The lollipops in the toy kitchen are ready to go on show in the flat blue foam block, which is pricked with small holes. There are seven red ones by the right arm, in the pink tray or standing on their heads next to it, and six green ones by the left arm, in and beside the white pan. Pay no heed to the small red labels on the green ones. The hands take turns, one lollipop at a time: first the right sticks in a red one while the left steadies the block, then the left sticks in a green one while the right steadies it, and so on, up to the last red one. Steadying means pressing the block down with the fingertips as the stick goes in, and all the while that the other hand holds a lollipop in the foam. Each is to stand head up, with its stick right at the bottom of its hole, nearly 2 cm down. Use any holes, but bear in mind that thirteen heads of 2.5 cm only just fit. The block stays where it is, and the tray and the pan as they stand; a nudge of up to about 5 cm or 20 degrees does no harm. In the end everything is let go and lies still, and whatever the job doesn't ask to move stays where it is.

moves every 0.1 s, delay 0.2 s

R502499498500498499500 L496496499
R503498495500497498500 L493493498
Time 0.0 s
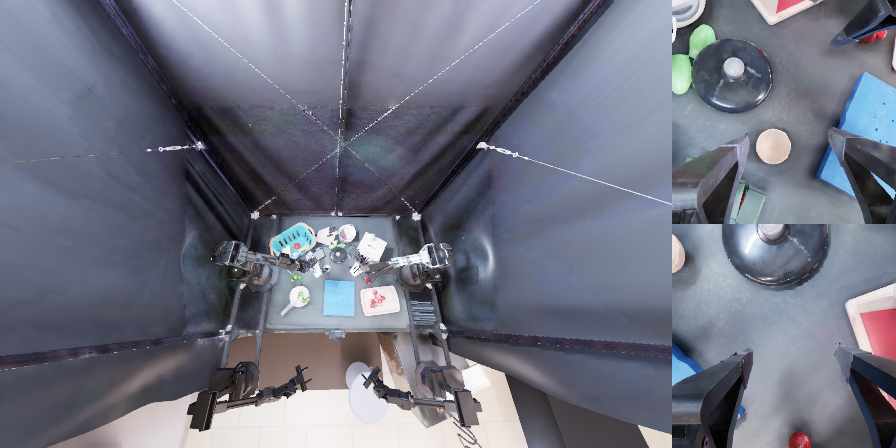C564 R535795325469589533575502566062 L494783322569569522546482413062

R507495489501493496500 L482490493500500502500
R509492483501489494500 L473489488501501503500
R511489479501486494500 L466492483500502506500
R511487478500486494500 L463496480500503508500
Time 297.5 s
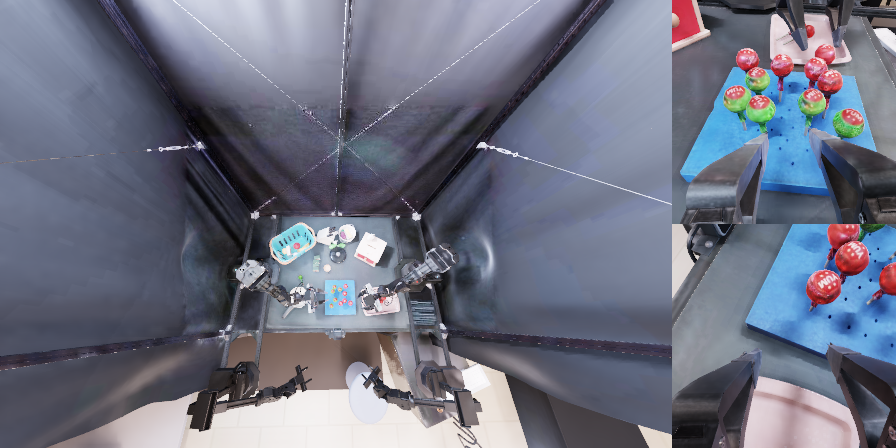C564 R542799269434570473455492589049 L495795278594532506508493401032

R522493508511481496500 L495501492500518511500
R521493508511481497500 L495502491502518511500
R520494508511481497500 L495503490505518510500
R519494507511481497500 L496504491507518509500
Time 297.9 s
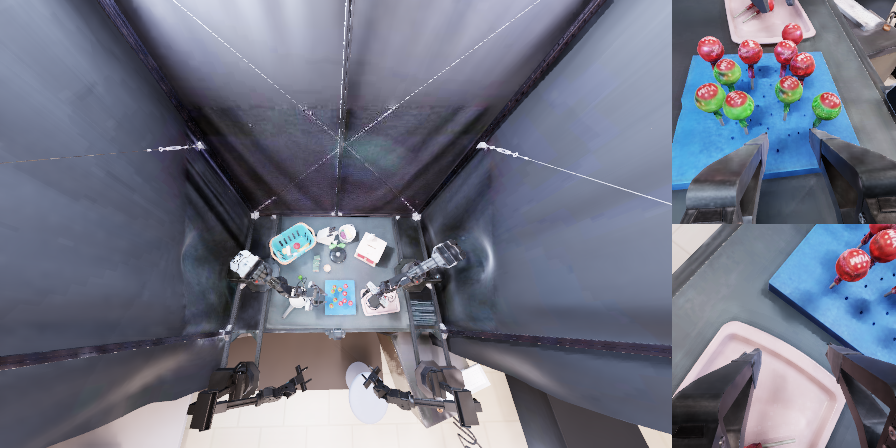C564 R550797270447578467434486573049 L494795274588545484487491401032

R518493507511482496500 L500505490509518508500
R516491506511482497500 L503504489510517507500
R514490505511481498500 L511511490507511504500
R513490505511481498500 L517519490504506501500
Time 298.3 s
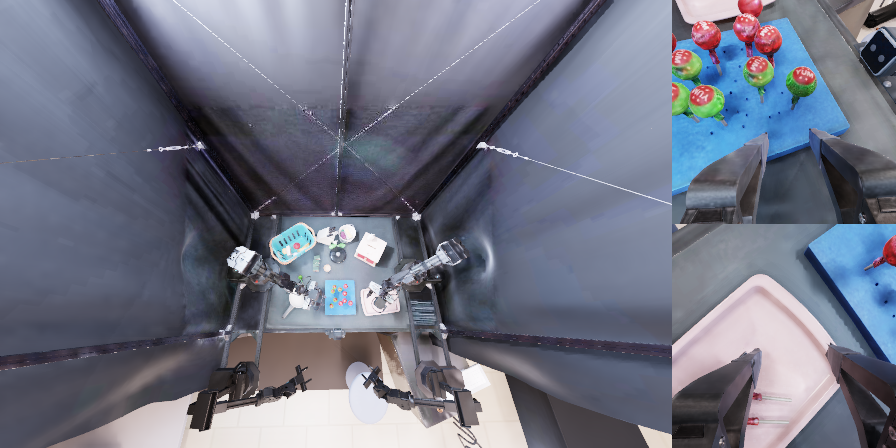C564 R559797272461586467417482553049 L491799271577557471466498406032

R513491505510482497500 L516520494
R513491504510481497500 L513513496
R513491503510481497500 L509506498
R512491502511481497500 L508505499
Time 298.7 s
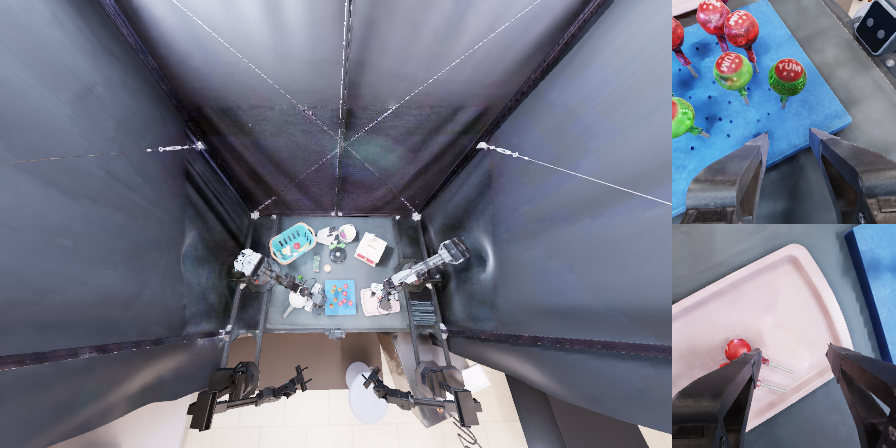C564 R565796275473592471406482529049 L494805269574560469460502408032

R513491501511481497500 L506504500
R512491501511480497500 L505504501
R512492502511480496500 L504504501
R512493502511481495500 L503503501
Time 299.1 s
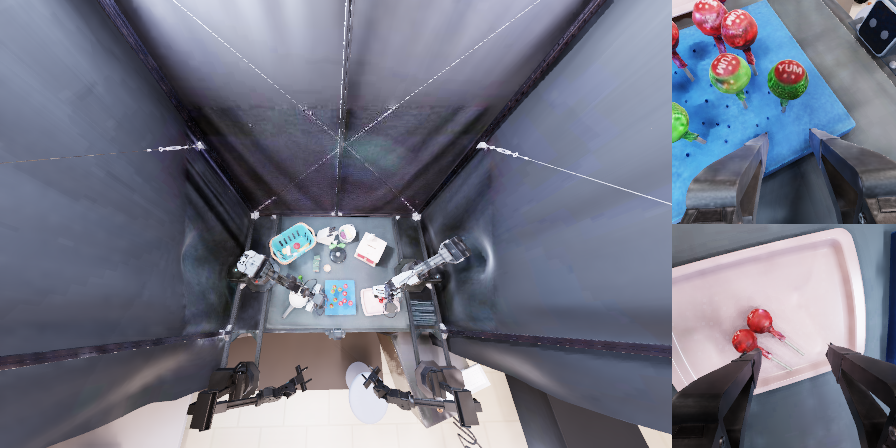C564 R571794276485597480401485504049 L496806268575559468460502408032

R512494501511481495500 L503503501
R512495501511481495500 L503503501
R511496501510482495500 L503503501
R509496501509484495500 L503503501
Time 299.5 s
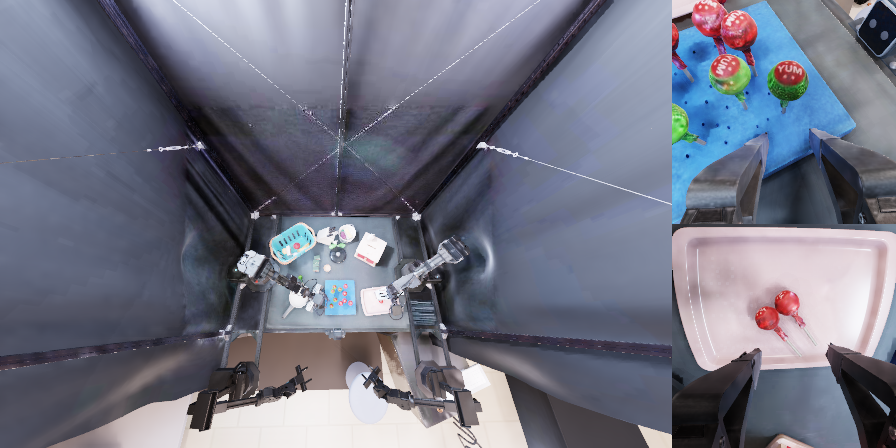C564 R576793278495599491402493479049 L496806268575558468460502408032

R504497500506490497500 L503503501
R502500499504493498500 L502503501
R501503499503494499500 L502503502
R501502499502495499500 L502503501
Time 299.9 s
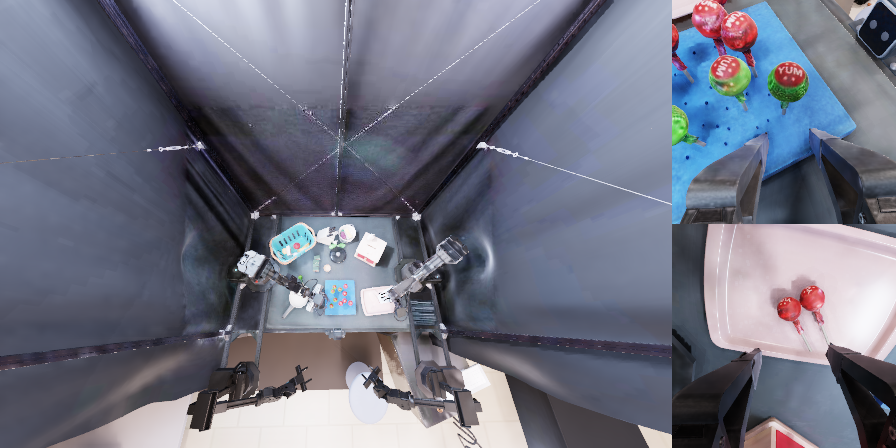C564 R579793279500600500406500466049 L496806268575558468460502408032

R500503498500497500500 L502503502
R499506498 L502503502
R499506499 L501504502
R501504500 L501504502
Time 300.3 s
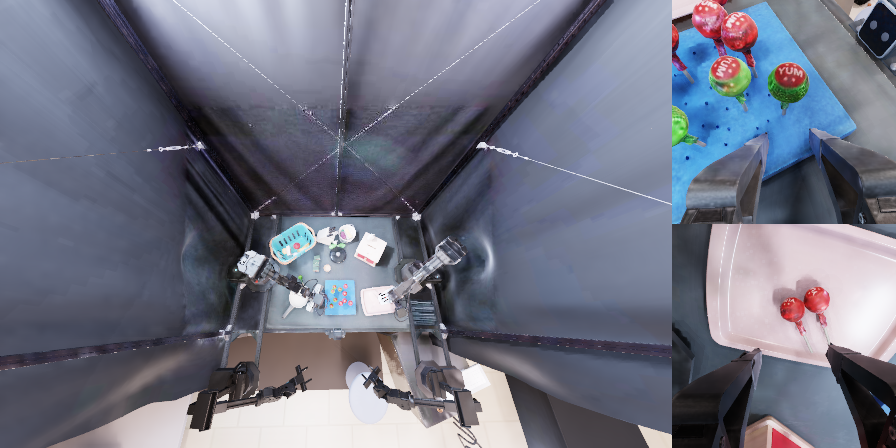C564 R579794278500600501407501463049 L496806268575558468460502408032

R501502500 L501504502
L501503502
L501503502
R501502500 L501503502
R501502500 L501503502
L501503502
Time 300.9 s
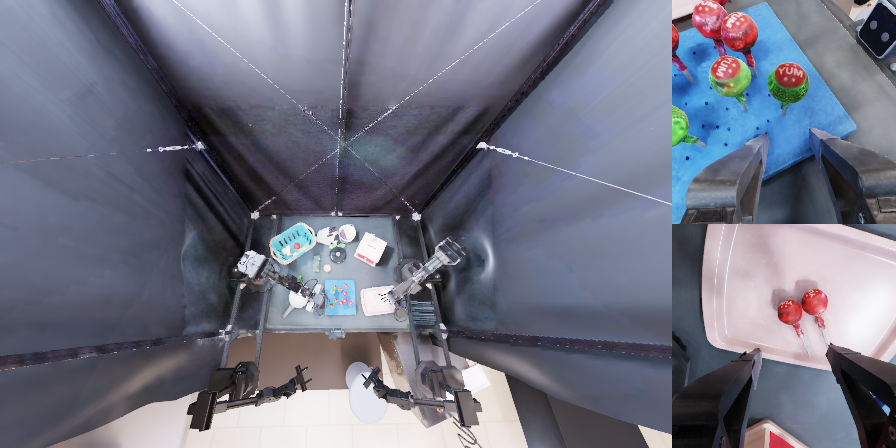C564 R579795278500600501407501462049 L496806268575558468460502408032

L501503502
L501503502
R502501500500497501480 L501503502
R502501499500494502480 L501503502
R503502498500489505488 L501503502
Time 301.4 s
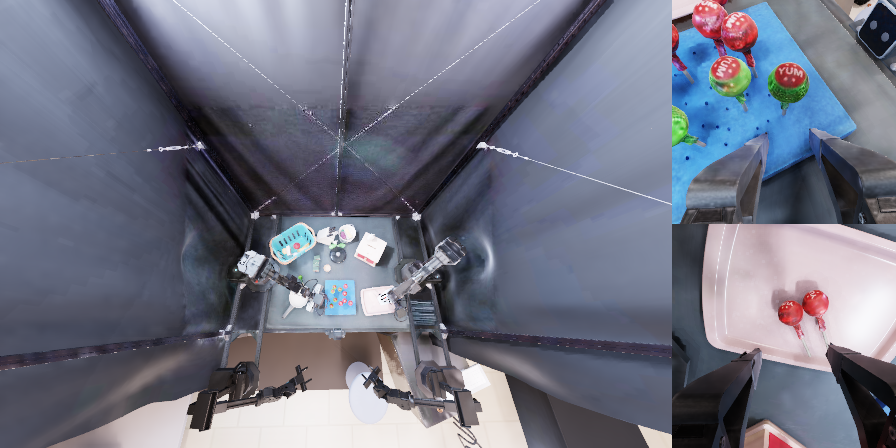C564 R579795278501600501408501461041 L496806268575558468460502408032

R503502497499486508500 L501503502
R503509497499482510500 L501503502
R501516497499481510500 L501503502
R500520497499486508500 L501503502
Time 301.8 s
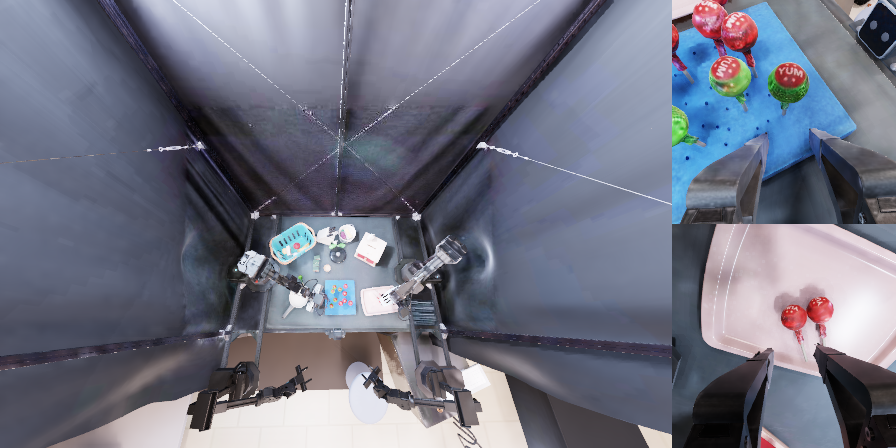C564 R581798278494600501415495447030 L496806268575558468460502408032

R498519498499492505500 L501503502
R498517499500495503500 L501503502
R499514500500496502500 L501503502
R499511499500497501500 L501503502
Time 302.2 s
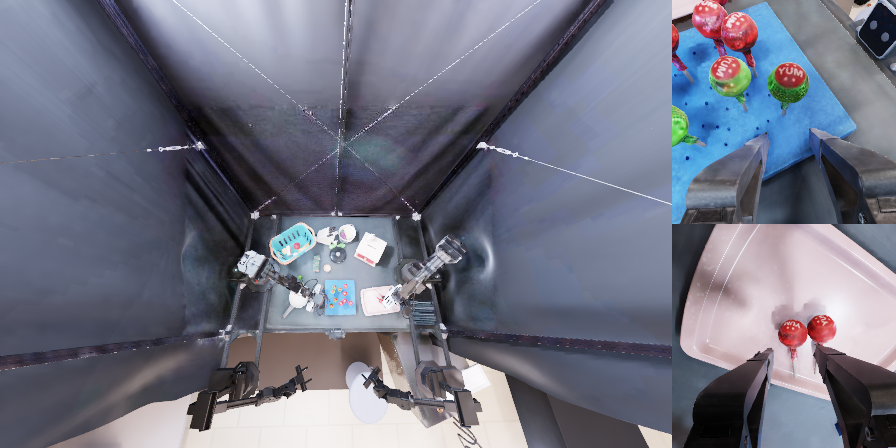C564 R580804277486599498424488437030 L496806268575558468460502408032

R499509499 L501503502
R499509500 L501503502
R499509500 L501503502
R499507501 L501503502
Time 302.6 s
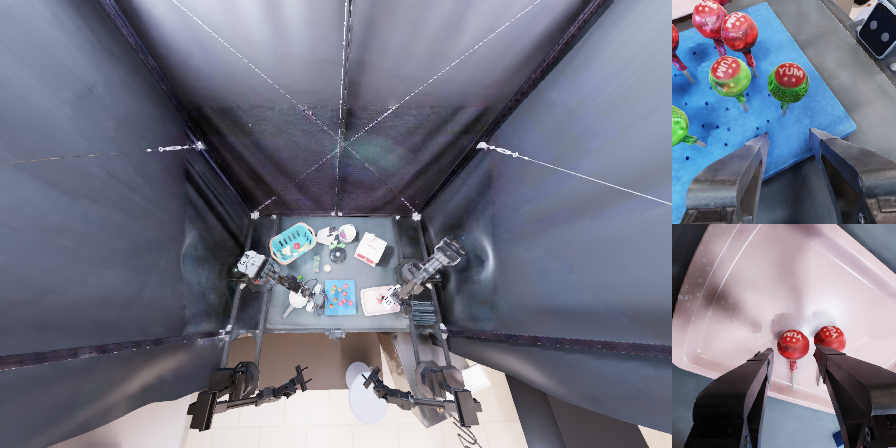C564 R580808277486599497425488435030 L496806268575558468460502408032

R499506501 L501503502
R499506501 L501503502
R499504501 L501503502
R500502501 L501503502
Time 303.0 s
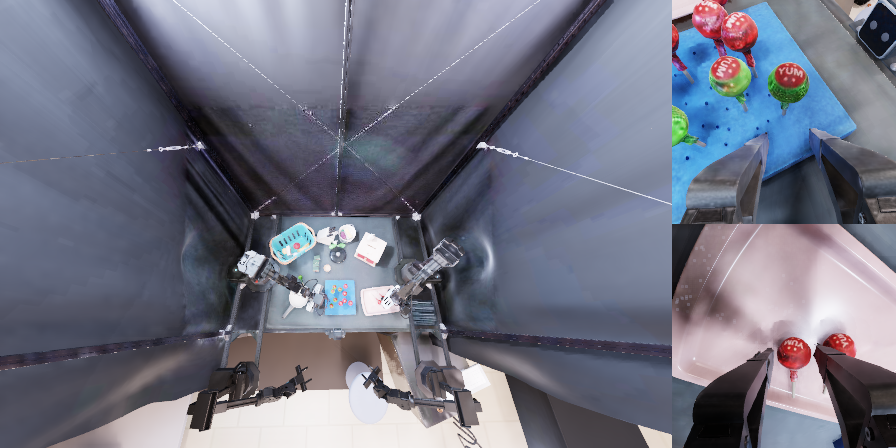C564 R580810276486599497426488434030 L496806268575558468460502408032

L501503502
L501503502
L501503502
L501503502
L501503502
L501503502
L501503502
L501503502
L501503502
R499499500500500500479 L501503502
R499499500500500500479 L501503502
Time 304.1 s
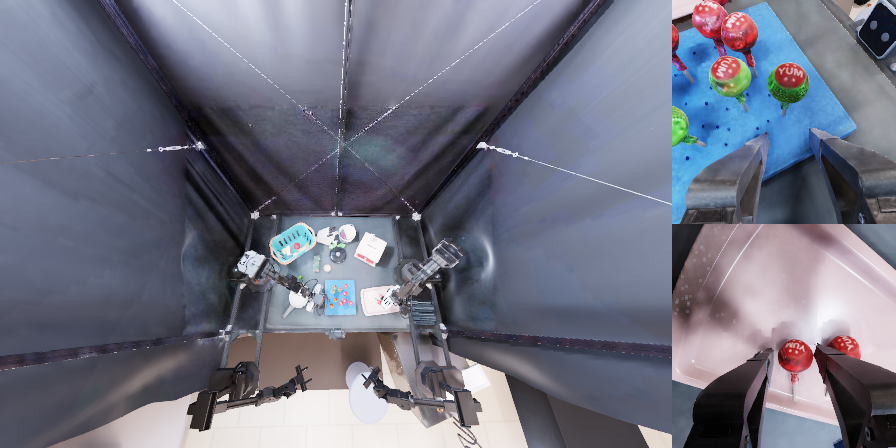C564 R580810277486599498426488434030 L496806268575558468460502408032

R500500500500500500486 L501503502
R500500500500500500486 L501503502
R499499500500500500486 L501503502
R500498500 L501503502
R501496500 L501503502
R501487501 L501503502
R502479500 L501503502
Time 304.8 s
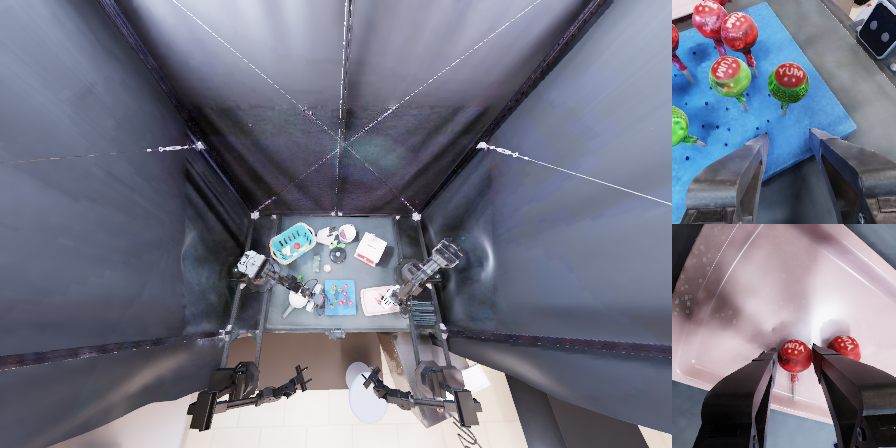C564 R580810277486599498426488434023 L496806268575558468460502408032

R497473499496504504490 L501503502
R492471498493507507490 L501503502
R487477497490511510490 L501503502
R483483498488514511490 L501503502
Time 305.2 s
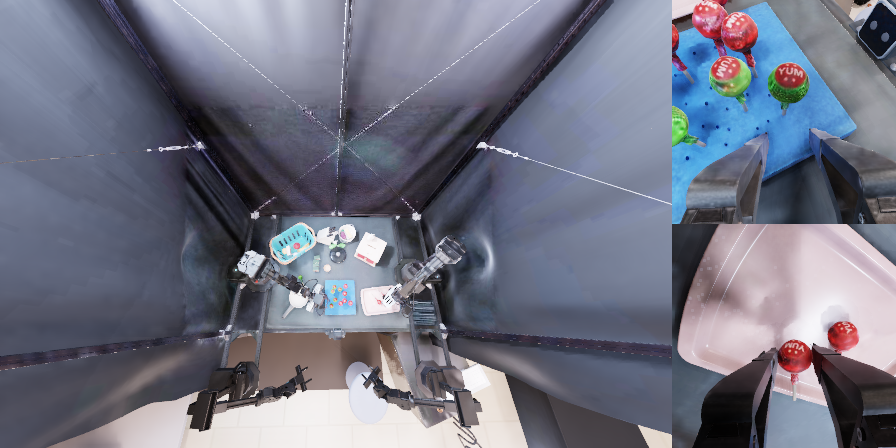C564 R580803278483599496424484437023 L496806268575558468460502408032

R481488499487516512490 L501503502
R481490500487516511490 L501503502
R481492500487515511490 L501503502
R481492501486516510490 L501503502
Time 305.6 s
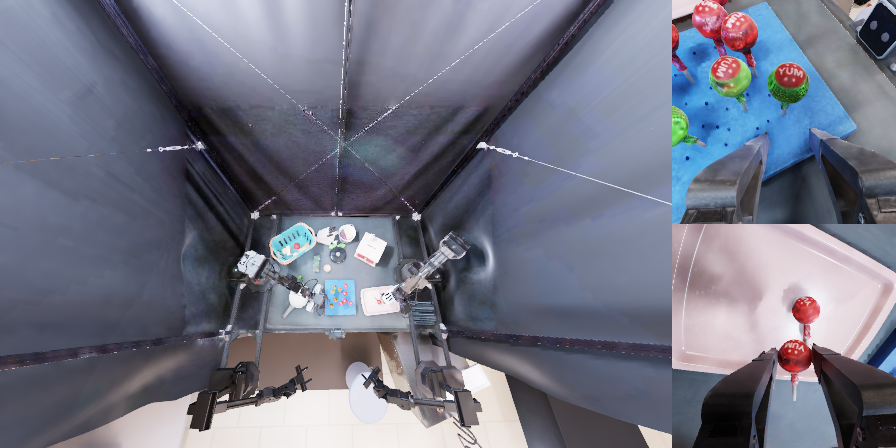C564 R575799277469594486417466456023 L496806268575558468460502408032

R480492501486516510490 L501503502
R479492501486516509490 L501503502
R479492501485515509490 L501503502
R478491501485515508490 L501503502
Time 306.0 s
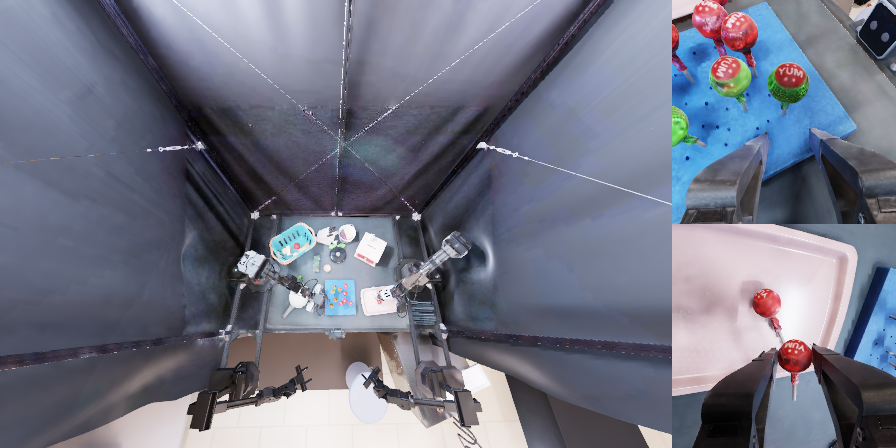C564 R569797277456587479415452480023 L496806268575558468460502408032

R478490501484515508490 L501503502
R478491500484515507490 L501503502
R478492500483515507490 L501503502
R478493501483515506490 L501503502
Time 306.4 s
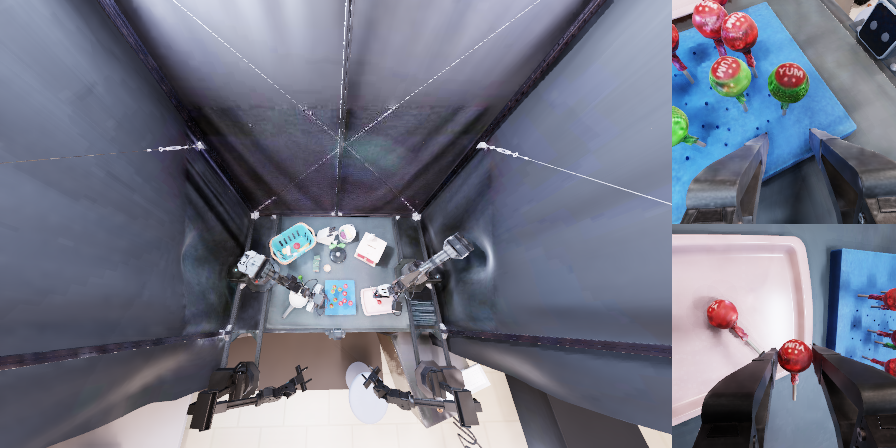C564 R561794277444578473418443506023 L496806268575558468460502408032

R478493502483514505490 L501503502
R477492501483514505490 L501503502
R477492502482514504490 L501503502
R477491502481513504490 L501503502
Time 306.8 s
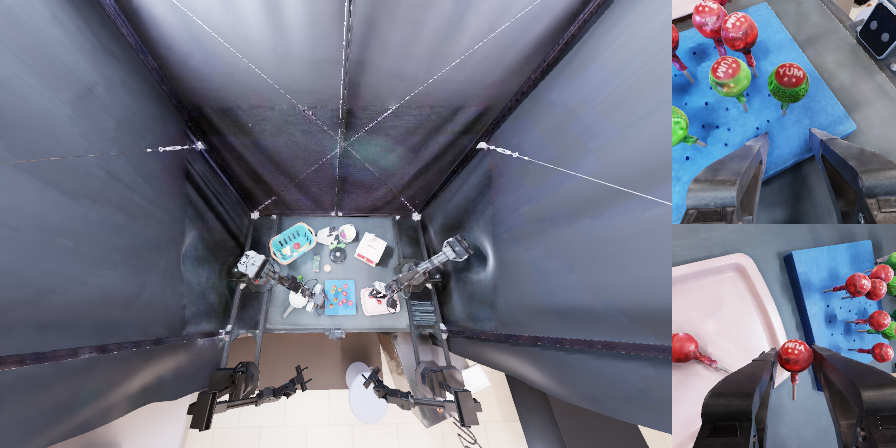C564 R554792277434568468425442531023 L496806268575558468460502408032

R477491502480512504490 L501503502
R477491501481510505490 L501503502
R477491501481509504490 L501503502
R477491501480510504490 L501503502
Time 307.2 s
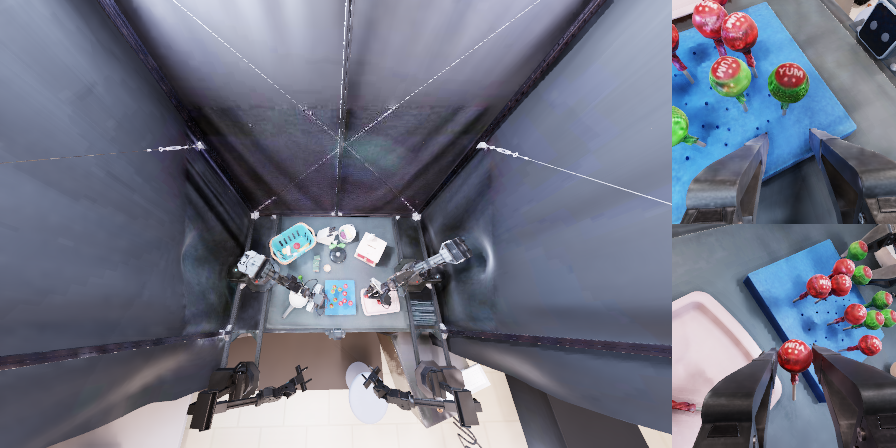C564 R546789277426556464435452559023 L496806268575558468460502408032

R477490502480509504490 L501503502
R475489501479509503490 L501503502
R474488502479508503490 L501503502
R474486501479507504490 L501503502
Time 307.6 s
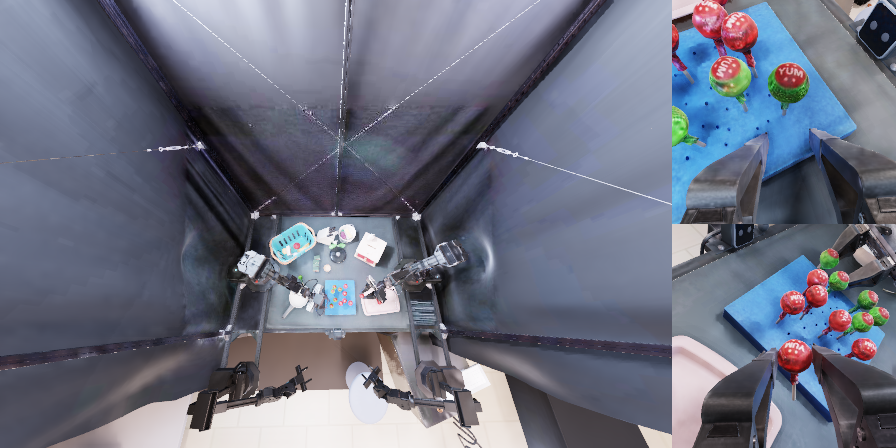C564 R539788277421546461444468576023 L496806268575558468460502408032

R474486501479506504490 L501503502
R474486501479506504490 L501503502
R481489501486504504490 L501503502
R483489501488503504490 L501503502
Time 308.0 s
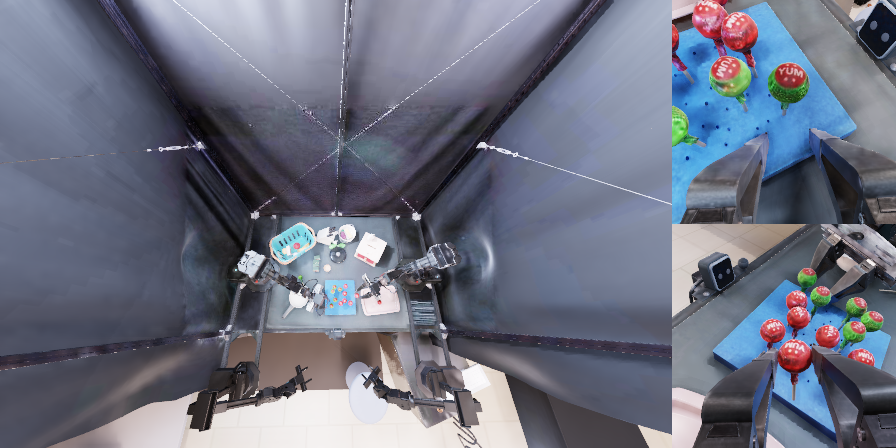C564 R533786278417536458450486585023 L496806268575558468460502408032

R484489501488502503490 L501503502
R485490501488502503490 L501503502
R486492502490502503490 L501503502
R487495501491502503490 L501503502
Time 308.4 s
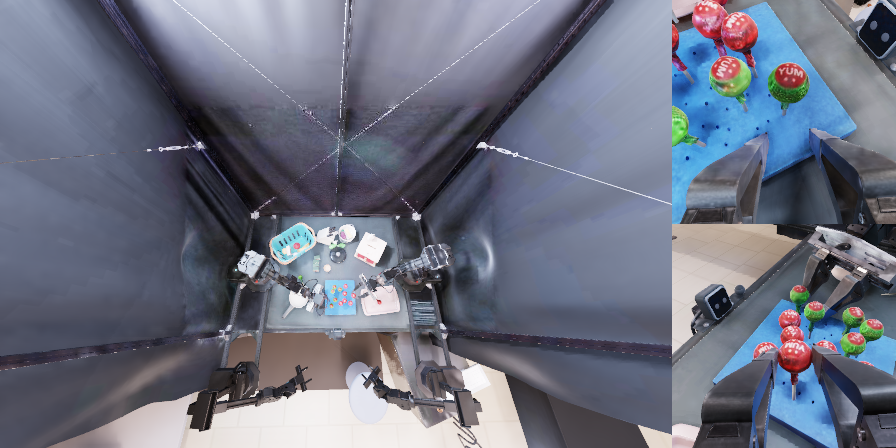C564 R529785277415529455453498588023 L496806268575558468460502408032

R490494501494501503490 L501503502
R493497502497501503490 L501503502
R494499502499501503490 L501503502
R495499502 L501503502
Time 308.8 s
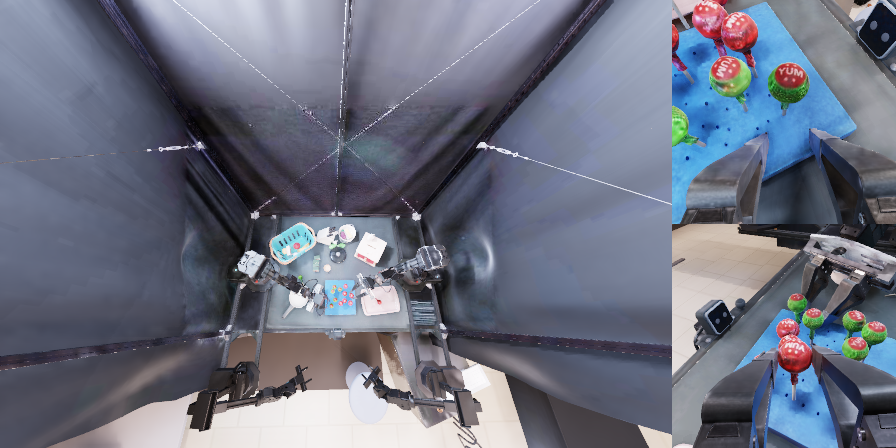C564 R527785277415525454454504589023 L496806268575558468460502408032

R495496502 L501503502
R496495502 L501503502
R496495502 L501503502
R496494502 L501503502
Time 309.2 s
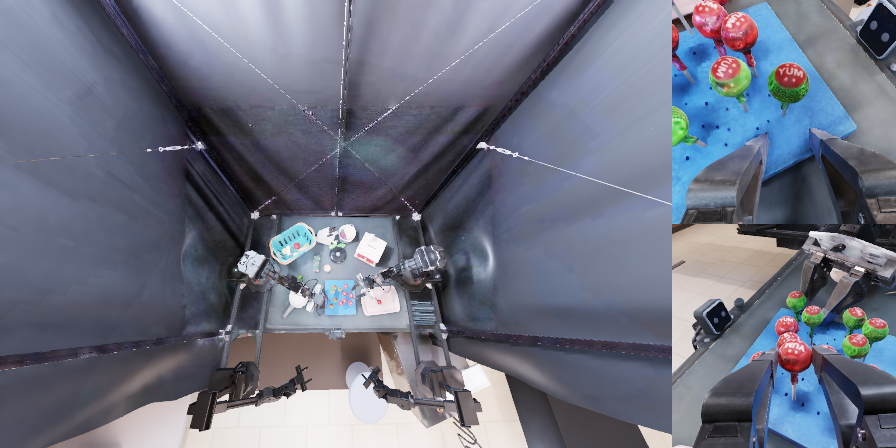C564 R527786277415525454454505589023 L496806268575558468460502408032

R496494502 L501503502
R496494502 L501503502
R496494502 L501503502
R496494502 L501503502
R496494502 L501503502
R496494501 L501503502
R497495501 L501503502
R499497500 L501503502
R499498500 L501503502
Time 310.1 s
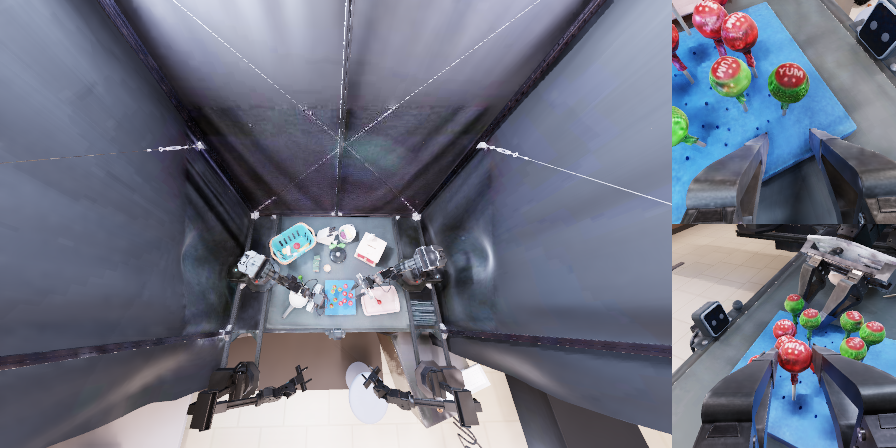C564 R526786278414524455454504589023 L496806268575558468460502408032

R499498500 L501503502
R499498500 L501503502
L501503502
R499498500 L501503502
R499498500 L501503502
R499498500 L501503502
L501503502
R500501501 L501503502
R501503501 L501503502
R502506502 L501503502
R502509504 L501503502
R504509504 L501503502
